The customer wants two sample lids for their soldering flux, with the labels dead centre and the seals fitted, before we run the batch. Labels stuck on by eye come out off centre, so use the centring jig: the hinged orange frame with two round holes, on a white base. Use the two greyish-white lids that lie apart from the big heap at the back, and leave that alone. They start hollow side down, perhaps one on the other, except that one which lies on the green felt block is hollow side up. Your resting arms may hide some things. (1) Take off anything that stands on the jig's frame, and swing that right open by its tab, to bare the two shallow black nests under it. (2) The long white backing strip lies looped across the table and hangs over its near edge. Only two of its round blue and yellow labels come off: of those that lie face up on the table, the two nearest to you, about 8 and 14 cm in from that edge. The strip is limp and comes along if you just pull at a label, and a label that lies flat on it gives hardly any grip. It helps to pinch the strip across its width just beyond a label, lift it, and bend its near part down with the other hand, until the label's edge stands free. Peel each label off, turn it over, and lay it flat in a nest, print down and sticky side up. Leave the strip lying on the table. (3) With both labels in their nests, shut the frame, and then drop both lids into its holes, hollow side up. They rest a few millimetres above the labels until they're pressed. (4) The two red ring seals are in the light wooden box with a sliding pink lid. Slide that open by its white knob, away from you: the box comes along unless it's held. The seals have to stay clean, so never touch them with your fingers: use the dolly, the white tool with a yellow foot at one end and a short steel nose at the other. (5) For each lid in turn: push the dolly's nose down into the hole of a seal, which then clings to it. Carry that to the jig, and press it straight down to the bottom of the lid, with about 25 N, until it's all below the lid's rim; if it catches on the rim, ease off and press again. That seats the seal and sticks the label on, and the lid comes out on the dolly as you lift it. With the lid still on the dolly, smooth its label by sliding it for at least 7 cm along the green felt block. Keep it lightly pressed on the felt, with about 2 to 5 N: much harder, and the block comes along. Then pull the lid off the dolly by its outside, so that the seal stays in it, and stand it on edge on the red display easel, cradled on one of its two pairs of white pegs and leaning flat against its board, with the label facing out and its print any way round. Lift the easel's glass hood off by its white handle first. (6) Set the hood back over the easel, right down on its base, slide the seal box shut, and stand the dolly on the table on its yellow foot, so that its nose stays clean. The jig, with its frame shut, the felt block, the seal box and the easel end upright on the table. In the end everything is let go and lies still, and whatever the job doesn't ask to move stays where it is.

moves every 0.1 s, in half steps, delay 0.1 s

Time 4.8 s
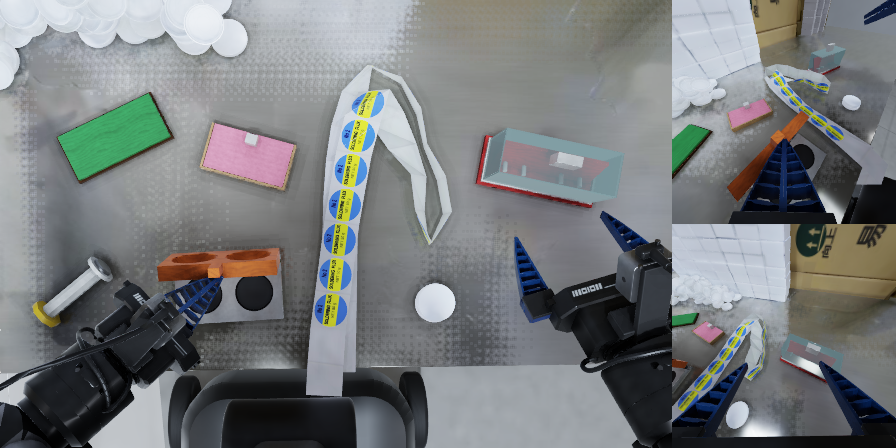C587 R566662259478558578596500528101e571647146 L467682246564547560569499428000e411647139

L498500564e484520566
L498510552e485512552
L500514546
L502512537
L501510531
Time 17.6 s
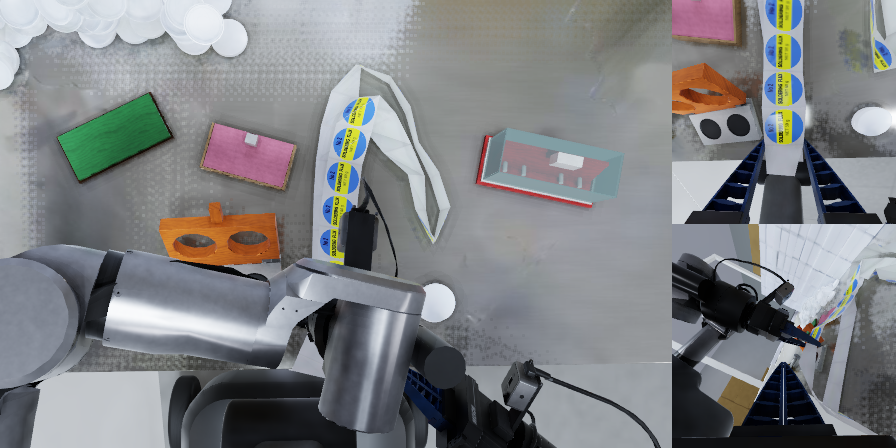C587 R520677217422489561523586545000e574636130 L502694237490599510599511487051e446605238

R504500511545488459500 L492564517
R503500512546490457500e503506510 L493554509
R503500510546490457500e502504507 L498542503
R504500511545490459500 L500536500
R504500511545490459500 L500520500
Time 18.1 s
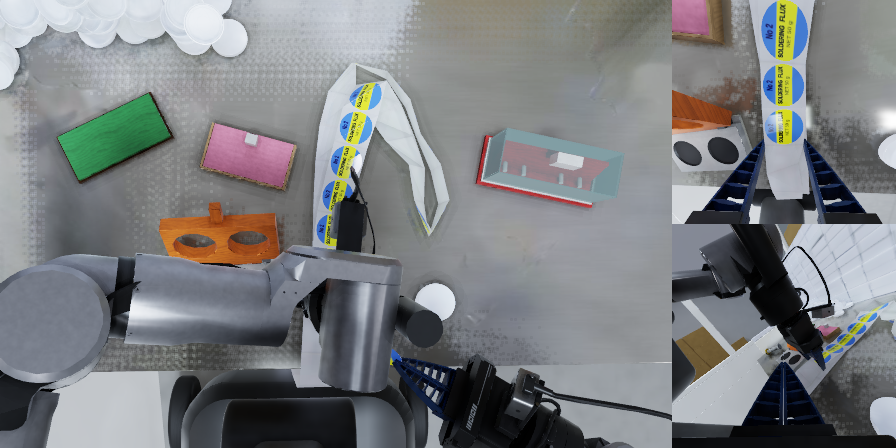C587 R521678219413499550544546577000e576637133 L500708241490599510599511488051e447612236

R506502512543490458500 L498510499
R504502511543490458500 L500504500498500499516
R505502509546490457500 L500502500500500500516
R505502509545490459500 L500502500500500500512
R505502509543490458500
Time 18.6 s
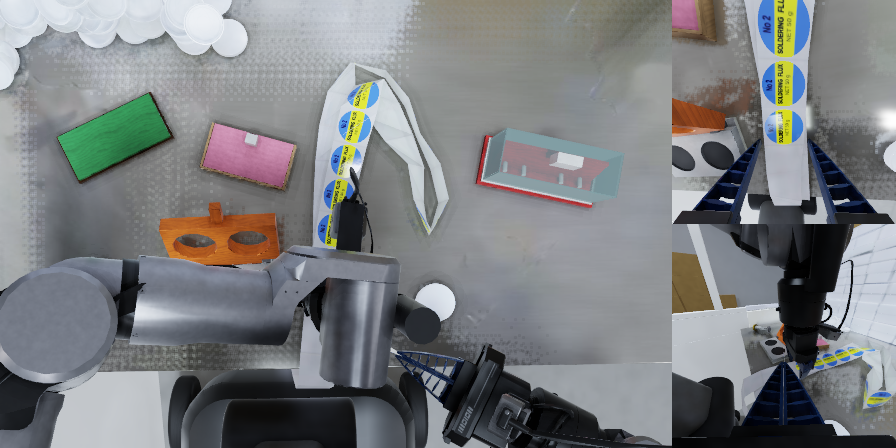C587 R522679221411514544543493590000e577635133 L500709241490599509599511488065e447613235

R505502509543490458500 L497482500
R505502509543490458500 L497462500
R501502508542490459500 L477454510494504498507
R497502510540488462500e480504490 L452454519488510496507
R468506515532476469500e497520520 L411458529485514493505
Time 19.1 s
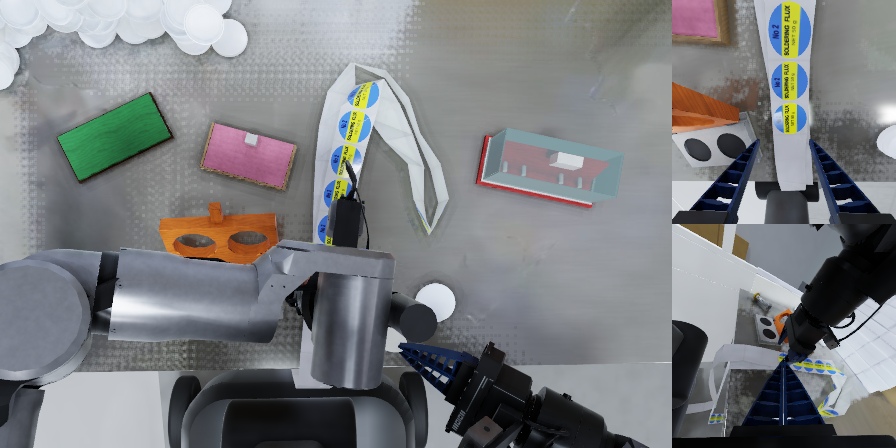C587 R522680223415529543524448582000e577634130 L499704240490599507598511485068e445610237

R441508520524466476500 L388458529481516492500
R395508527523450474500 L372458527481514495500e369478489
R364512531522440472500 L376454522485514496500e379480476
R349504534532438472500 L376452512487510497500
R350506532538442471500 L376448509490508497500
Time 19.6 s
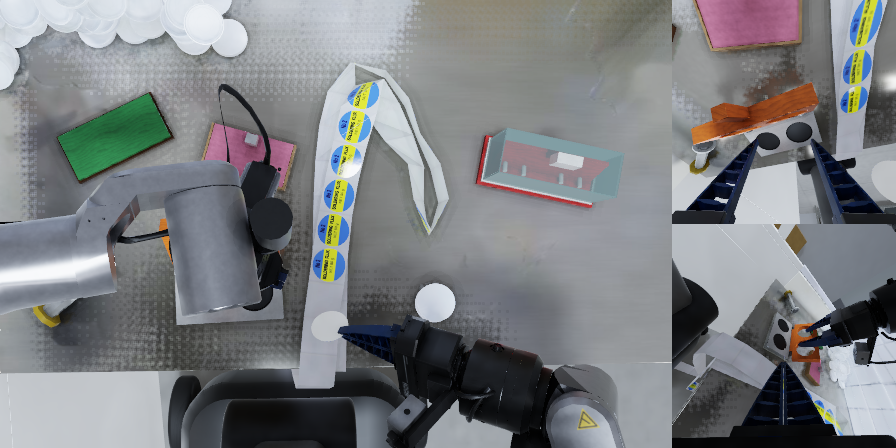C587 R501685228413547518475429566000e579644151 L467692247495600492595503468073e413602236

R348510531542446469500 L389450505491506498500
R350516530543448468500 L402456502494504501500
R360522523540456468500 L434468499
R376526519539464467500 L460480499497500500500
R411522509527474475500 L484490498
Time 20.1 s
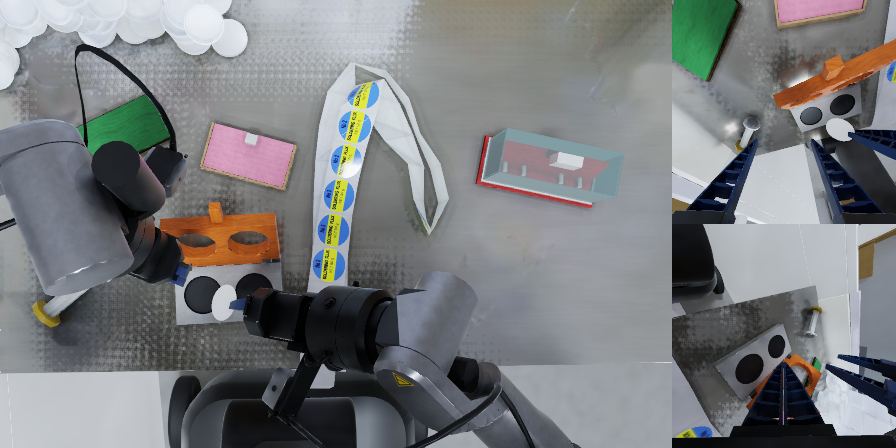C587 R469690235426567503436427523000e566654183 L444682248494599487593501464073e395593228

R442512506517482485500e467488565 L494496501
R478510503509492492500e495488539
R493502502505498497500
hold
hold
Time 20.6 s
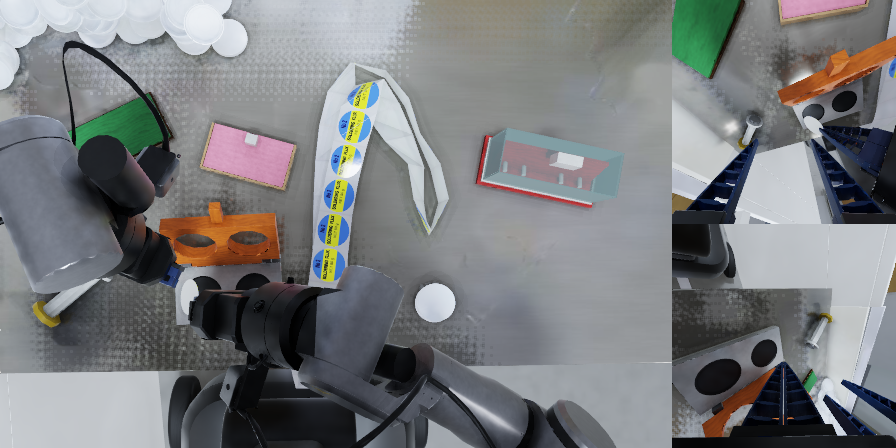C587 R457694236435576505425434504000e557653196 L443680248494599486593500463073e394593227

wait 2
R502514501497494500500
R503530502497490500500
R507530508
R505522504
R502512501e508494509
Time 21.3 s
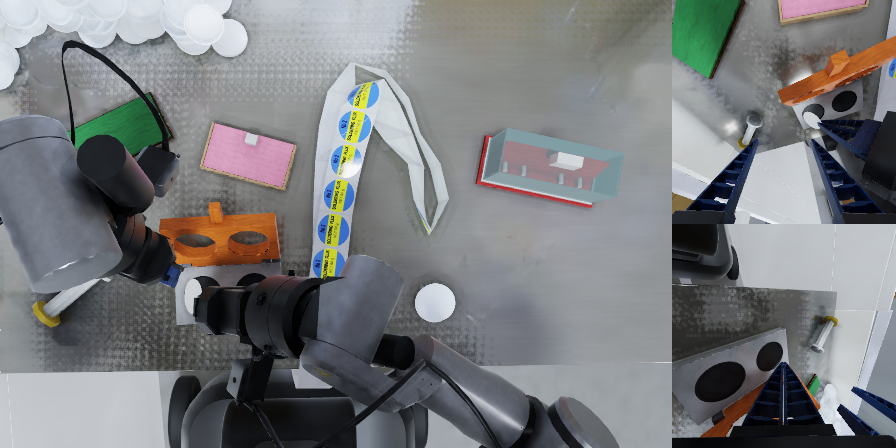C587 R457698236434575501425434502000e557652197 L443680248494599486593500463073e394593227

R501510498e510494510
R502504501500500500514
R502500501500500500510
R500500503500500500506
hold
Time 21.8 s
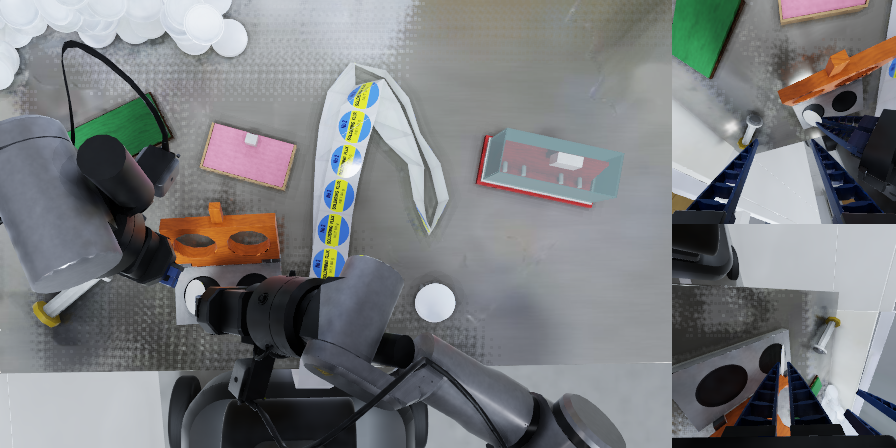C587 R457700236434575501425434502010e559652198 L443680248494599486593500463073e394593227

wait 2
R509490502
R519478502
R527466501 L520506500
R530462501 L540512501503498500500
R542456498492514507500 L586520501506494499500
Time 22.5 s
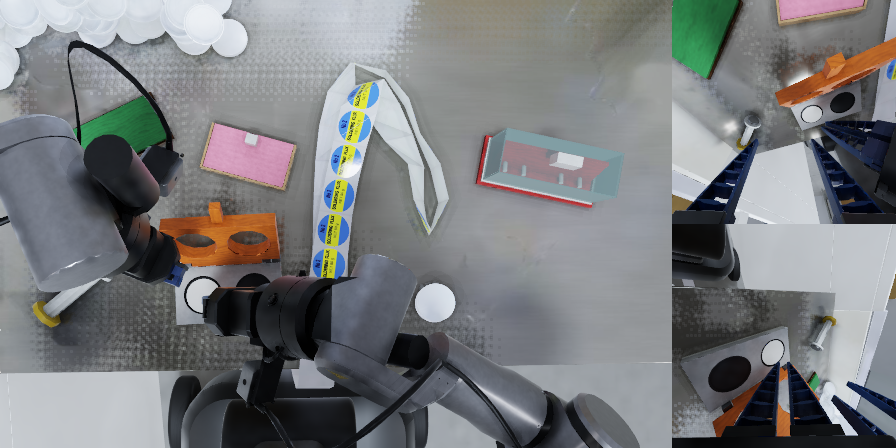C587 R460696236434575500425434502010e561651198 L444681248495599486593500464073e395593228

R556452496482528514500 L618526501504492501500
R575464488466548524500e575496414 L637530501504490501500
R587476487454566533500e576494371 L637530501508486503500e614546533
R596486481449574536500 L638532502510486500500e615548522
R594486480448574538500 L642536504510484497500
